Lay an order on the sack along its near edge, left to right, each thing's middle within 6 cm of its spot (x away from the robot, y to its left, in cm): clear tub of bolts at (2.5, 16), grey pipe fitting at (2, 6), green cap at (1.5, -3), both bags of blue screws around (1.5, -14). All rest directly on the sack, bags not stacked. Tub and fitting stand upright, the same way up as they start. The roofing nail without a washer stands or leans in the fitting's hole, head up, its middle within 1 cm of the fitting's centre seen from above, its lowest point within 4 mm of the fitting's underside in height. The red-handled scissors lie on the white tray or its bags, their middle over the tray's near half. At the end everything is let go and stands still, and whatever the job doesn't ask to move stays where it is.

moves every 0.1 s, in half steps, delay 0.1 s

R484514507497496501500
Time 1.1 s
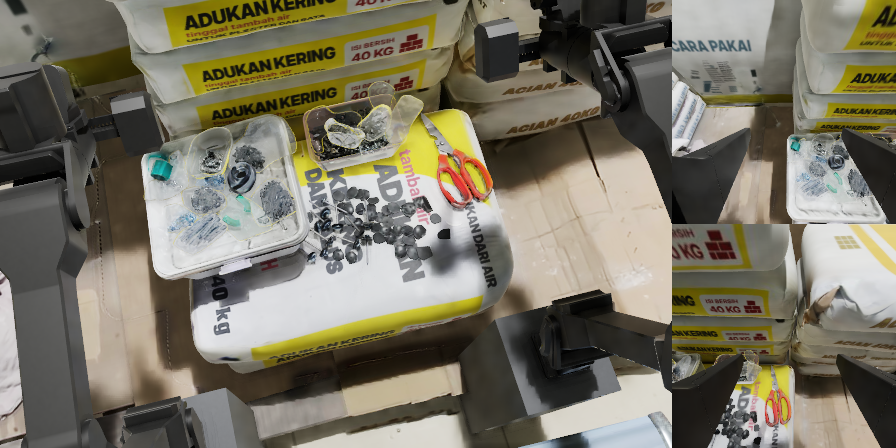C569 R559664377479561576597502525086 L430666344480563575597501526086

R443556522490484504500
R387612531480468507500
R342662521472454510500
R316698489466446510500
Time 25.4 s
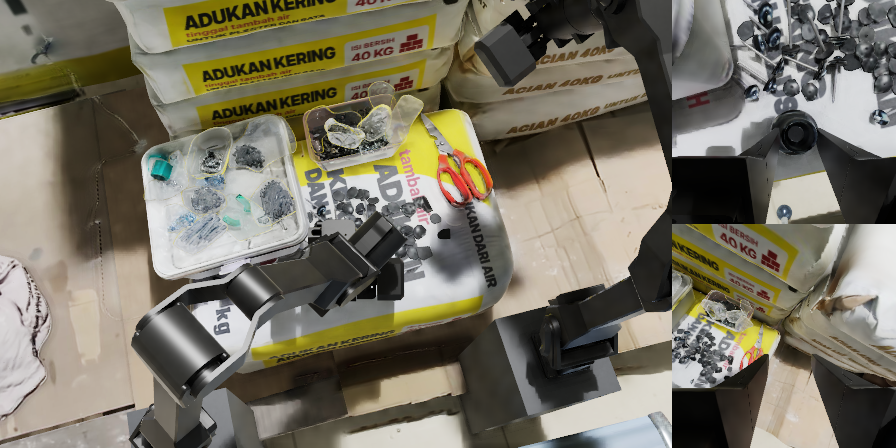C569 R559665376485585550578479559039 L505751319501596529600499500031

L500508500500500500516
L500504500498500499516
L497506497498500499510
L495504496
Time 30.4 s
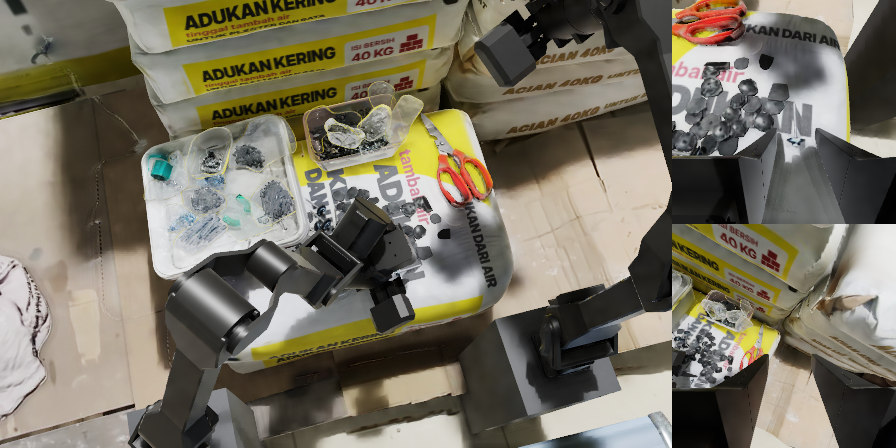C569 R559665376485585550578479559039 L527754321558578523536501407035

L500508500500500500495
L500502500500500500495
L502500501500500500490
L501500498500500500490
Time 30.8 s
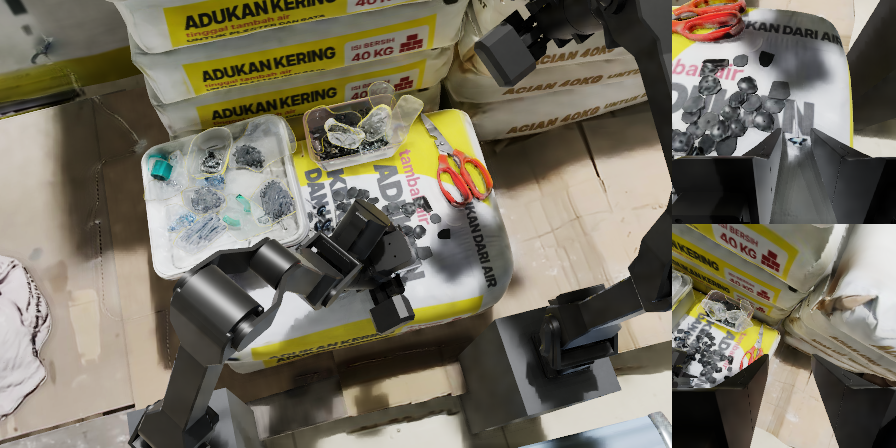C569 R559665376485585550578479559039 L527755321558578523536501407028

L501500503500498500495
L500500500500500500492
L500498500500500500491
L500500500500500500492
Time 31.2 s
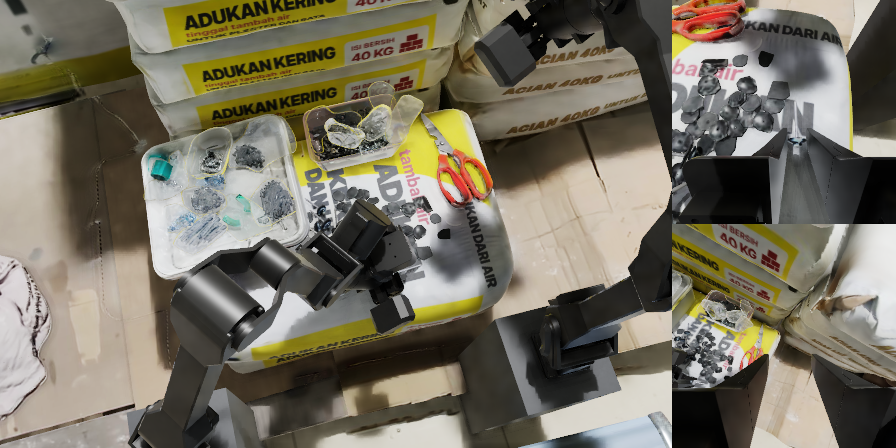C569 R559665376485585550578479559039 L527755321558578523536501407014

L501502498500500500493
L500500500500500500495
L500500500500500500495
L490472498498500504505
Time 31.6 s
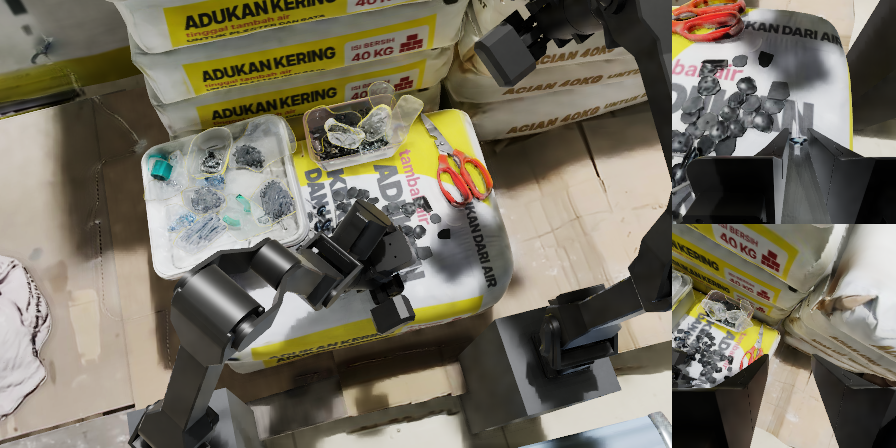C569 R559665376485585550578479559039 L527755321558578523536501407014

L484442498499502508500
L463422495497504518500
L447418491496506526500
L436416487493506532500
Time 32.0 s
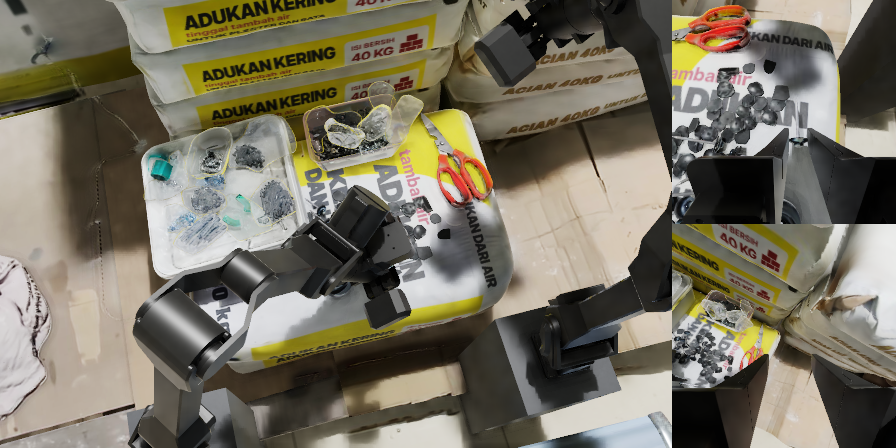C569 R559665376485585550578479559039 L520742319549585519533502406014

L438416487493506532500
L445424492495504528500
L452434491496506524500
L470462494496504514500
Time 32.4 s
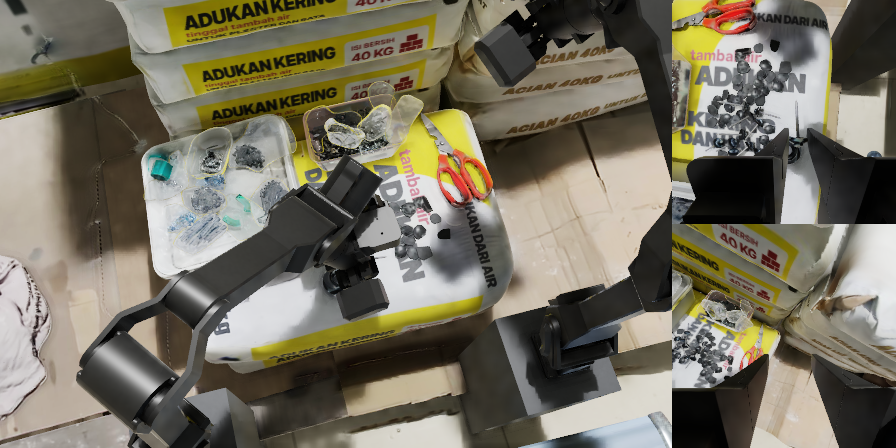C569 R559665376485585550578479559039 L509727317532594514529504404014

L492486499
hold
hold
hold
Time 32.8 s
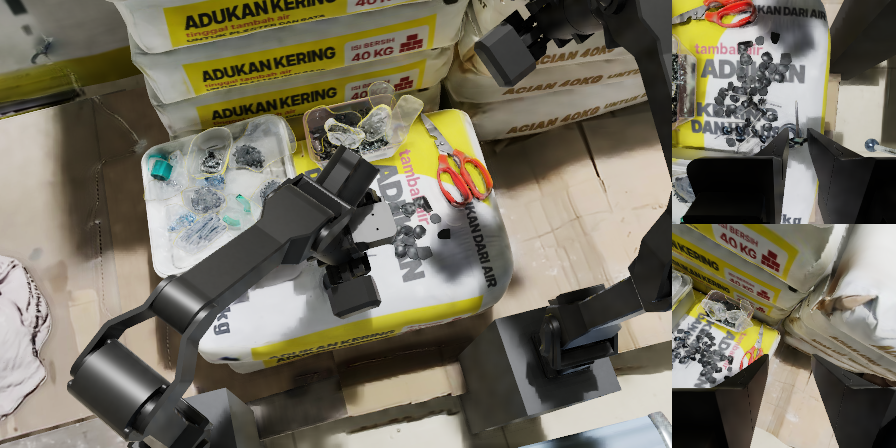C569 R559665376485585550578479559039 L507725317530595513528504404014

L500504500499500502500
L497512501495500513500
L494524500490500528500
L487534499487502542500
L484538498485506552500
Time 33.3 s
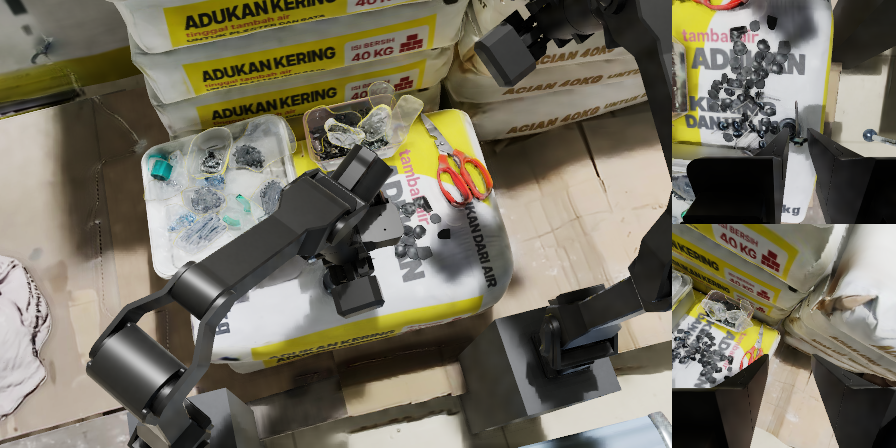C569 R559665376485585550578479559039 L506729317514599507526503404014

L480538496484508560500
L476534495485512563500
L476526495487516564500
L479518498489518558500
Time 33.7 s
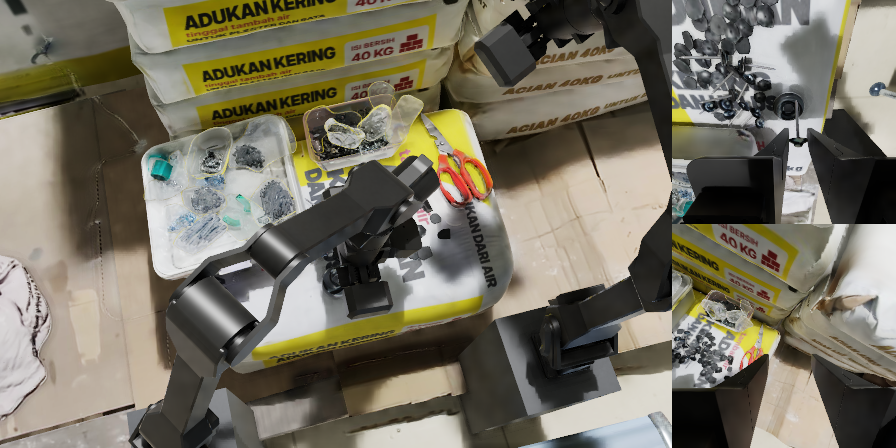C569 R559665376485585550578479559039 L502736316472596497517502401014

L484512502493518549500
L489506500493514538500
L495502502496508524500
L497500501498504510500
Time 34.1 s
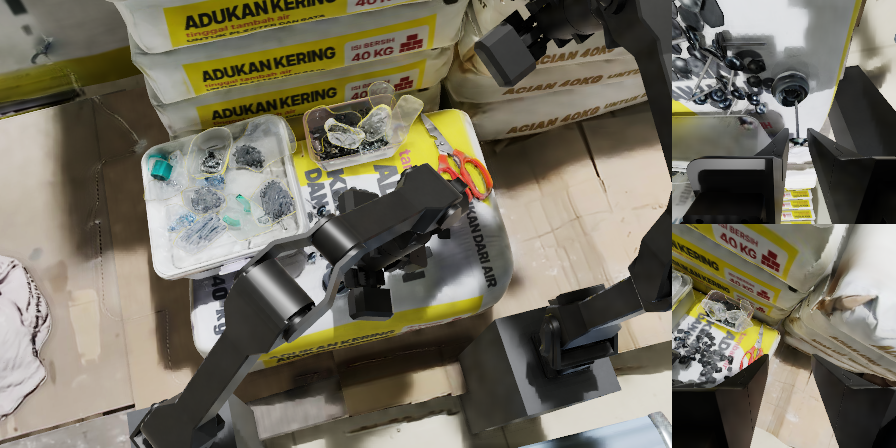C569 R559665376485585550578479559039 L500738316447585496507500400014

hold
hold
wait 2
L495502502502490496500
L490506504501480492500
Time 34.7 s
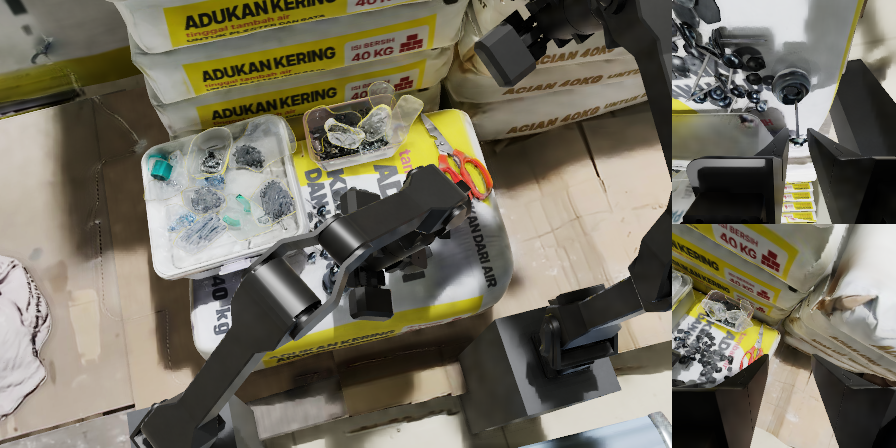C569 R559665376485585550578479559039 L499738316446584496508500400014

L489512506502474490500
L489514506502474490500
L497520503500486494500
L504524502
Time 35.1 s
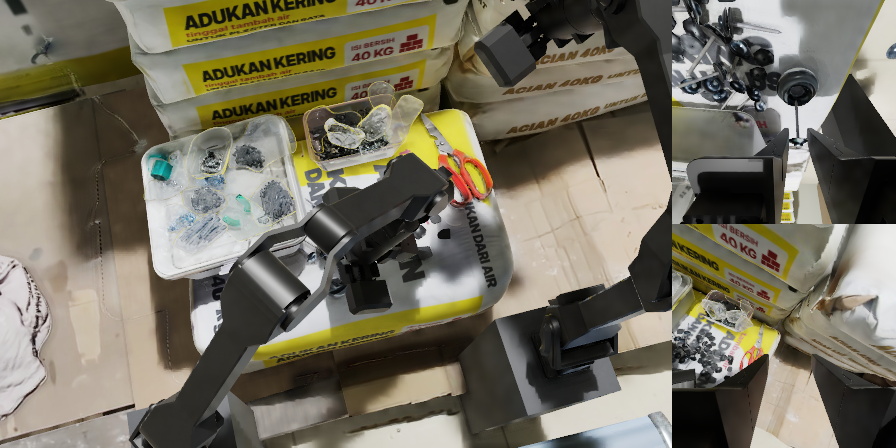C569 R559665376485585550578479559039 L497741317453588488525500403014

L509528499
L505528498
L503520499
L504516500
